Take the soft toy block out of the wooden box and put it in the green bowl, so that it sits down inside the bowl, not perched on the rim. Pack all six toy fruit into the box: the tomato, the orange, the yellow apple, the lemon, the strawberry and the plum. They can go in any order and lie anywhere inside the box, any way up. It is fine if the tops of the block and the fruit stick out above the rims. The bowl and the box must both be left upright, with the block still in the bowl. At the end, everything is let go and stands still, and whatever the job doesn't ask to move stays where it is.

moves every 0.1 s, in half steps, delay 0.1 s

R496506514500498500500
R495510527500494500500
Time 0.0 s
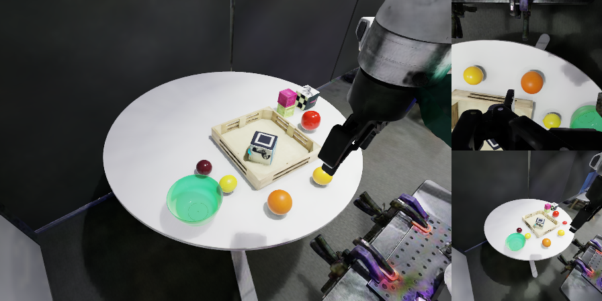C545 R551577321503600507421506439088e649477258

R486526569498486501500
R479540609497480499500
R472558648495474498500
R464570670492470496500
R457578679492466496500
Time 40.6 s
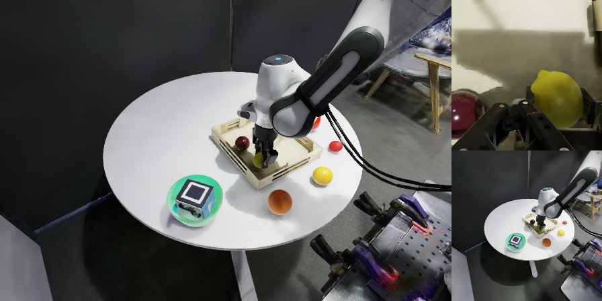C545 R532650388501600499531499405051e596502338

R482512515
R484512514
R486512514
R486512514
R487512511500498500523
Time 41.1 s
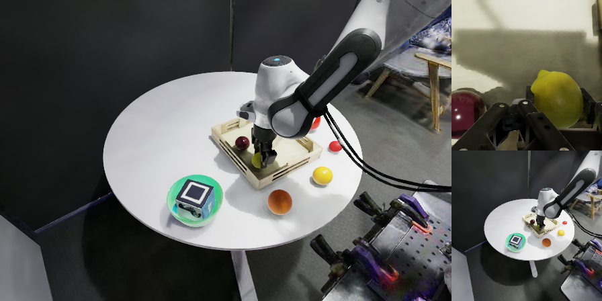C545 R531651389501600500531500405051e595503339

R490508508500498500523
R495506504500498500523
R499502503500500500517
R503498501500500500508
R502496499
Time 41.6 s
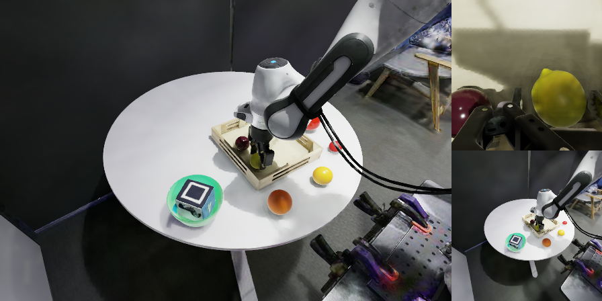C545 R529653390500600500532500405075e594505339

R504496499
R503496497
R503496497
R503496497
R503496497
R503496497
R503496497
R503496497
R503496497
R503484497
R503472497
R505436490
R507406478497504499500
R519386438496514499513
R531376402495524498513
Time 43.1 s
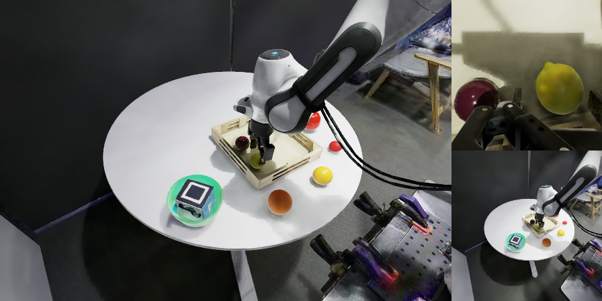C545 R528645391499600502531502405076e596500336

R548394364495536498511
R560416339496544495500
R566448326496548495500
R565470322499550496500
R553498343500546500500
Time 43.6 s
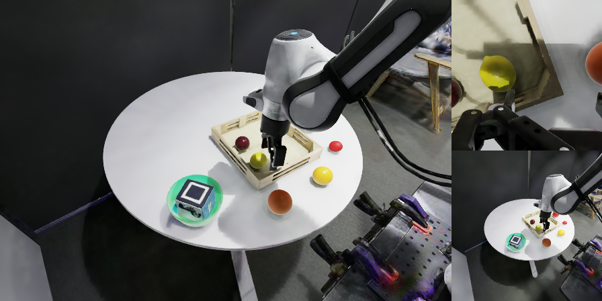C545 R534630368500600499511499401088e603485320

R544516368503542501500
R530528411503530501500
R519532447501522502500
R507522478501514502500
R499512498503508501500
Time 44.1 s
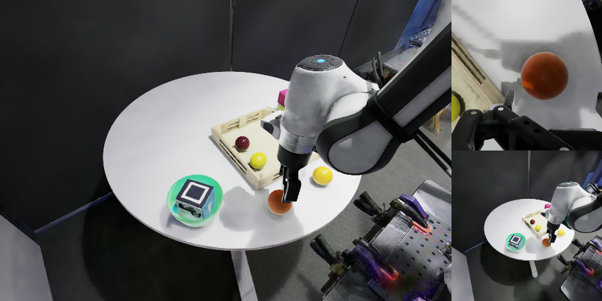C545 R541633346501600499492499400088e605480310

R494506506503506501500
R491504505
R491504503
R490504501
R492504501
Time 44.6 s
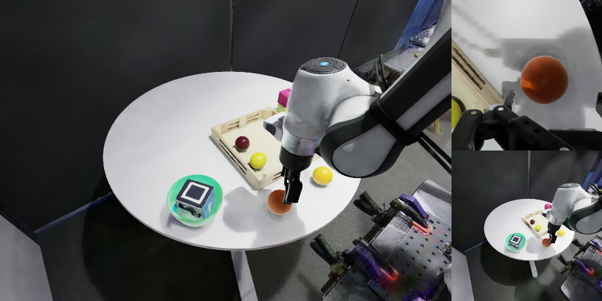C545 R542634346501600500490500401088e604480310

R492504501
R494504502
R497504503
R497502503
R497500503
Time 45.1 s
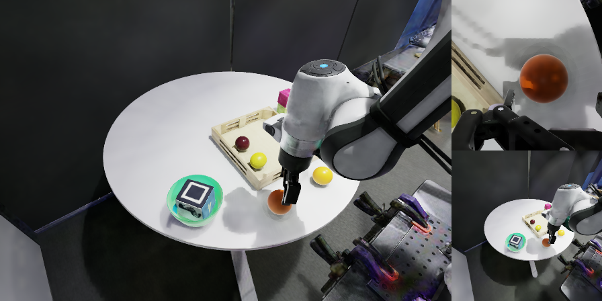C545 R541635346500600500489500401088e604480311

R497500503
hold
hold
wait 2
R499510503
R496520506
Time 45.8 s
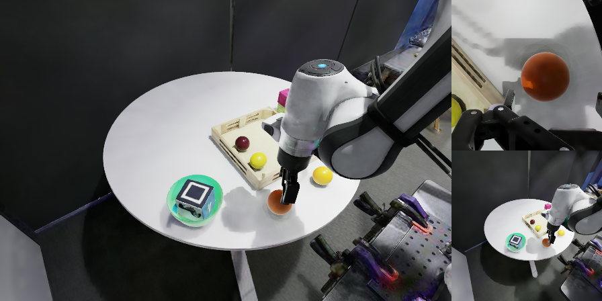C545 R541635347500600500489500401088e603481311

R496544508
R497566510
R496582506
R496590501
R497578499
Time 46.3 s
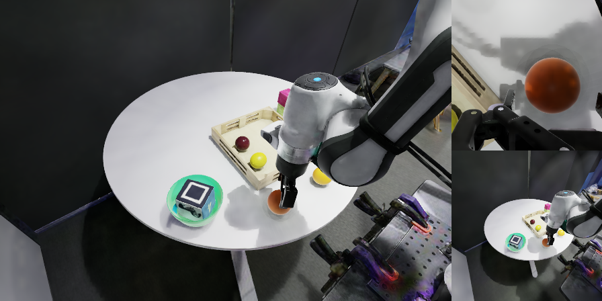C545 R541643348501600500489500401088e599485316

R499564496
R497538497
R496518499
R494504500
R494496502
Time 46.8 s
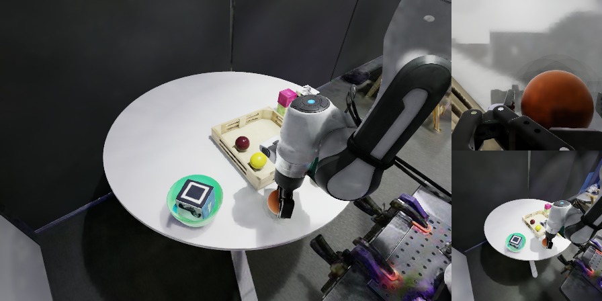C545 R542653347501600499489499401088e592491322

R496496501
hold
hold
hold
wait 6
R501498497500500500460
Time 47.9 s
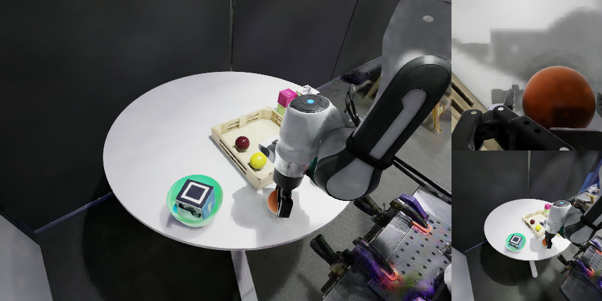C545 R541653348500600500489500401088e592491322

R501496497500500500460
R501496497500500500460
R502496499500500500460
R504484499500500500460
R504470499500500500460
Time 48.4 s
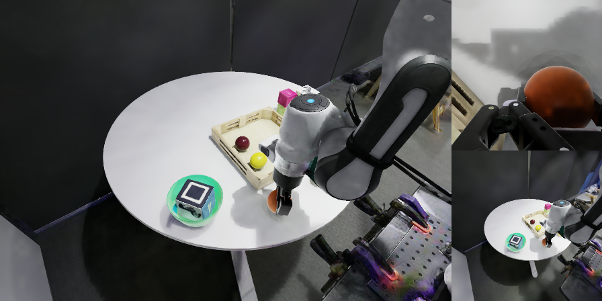C545 R541652348500600500489500401066e593490321

R504428518500500500460
R504392535500500500460
R510376581
R515376620
R517410655
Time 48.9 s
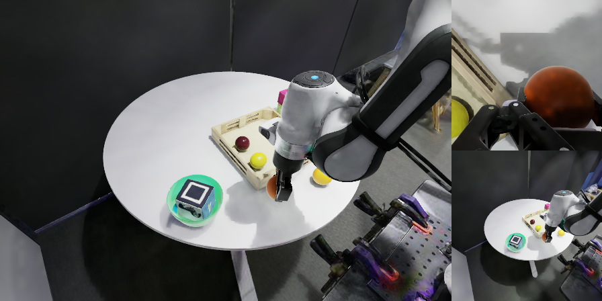C545 R540640355499600502488502401066e600485318

R510446673495498498490
R501492678492496496490
R494528680490496497490
R488564676489496500490
R483590676489498500490
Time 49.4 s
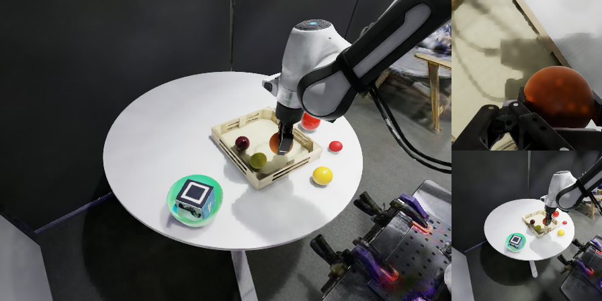C545 R543628387500600505488505401066e606486323

R485606650489498500490
R485614626489496500490
R485604584491496499490
R485590554491496499490
R487566530493496498490
